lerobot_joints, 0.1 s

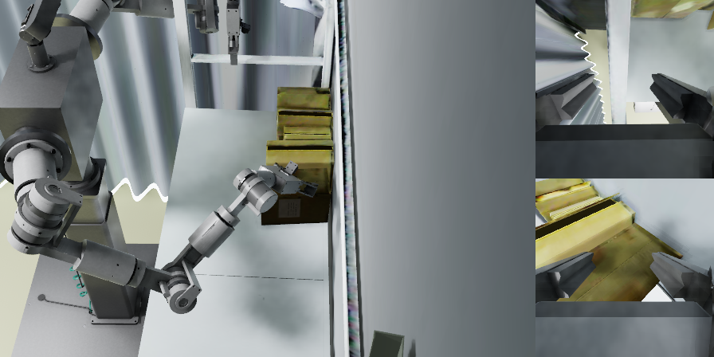R joints 146 -81 -104 -74 41 75 -12, 614 -16 146, 47 58 -67, 78 -62 0, 74. L joints 31 54 -75 -109 -81 138 -70, 398 465 223, -1 -3 -100, -1 -100 3, 74. Camera 521 -1312 1615, 0 66 -75, 100 1 0
{"right_j1.pos": 145.5, "right_j2.pos": -81.0, "right_j3.pos": -104.4, "right_j4.pos": -74.4, "right_j5.pos": 40.9, "right_j6.pos": 74.7, "right_j7.pos": -12.4, "right_grip.pos": 100, "left_j1.pos": 31.1, "left_j2.pos": 54.1, "left_j3.pos": -74.8, "left_j4.pos": -109.1, "left_j5.pos": -80.8, "left_j6.pos": 138.1, "left_j7.pos": -69.7, "left_grip.pos": 100}

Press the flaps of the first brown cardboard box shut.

{"right_j1.pos": 145.4, "right_j2.pos": -80.6, "right_j3.pos": -104.3, "right_j4.pos": -75.1, "right_j5.pos": 40.8, "right_j6.pos": 75.7, "right_j7.pos": -12.0, "right_grip.pos": 100, "left_j1.pos": 31.1, "left_j2.pos": 54.1, "left_j3.pos": -74.8, "left_j4.pos": -109.1, "left_j5.pos": -80.8, "left_j6.pos": 138.1, "left_j7.pos": -69.7, "left_grip.pos": 100}
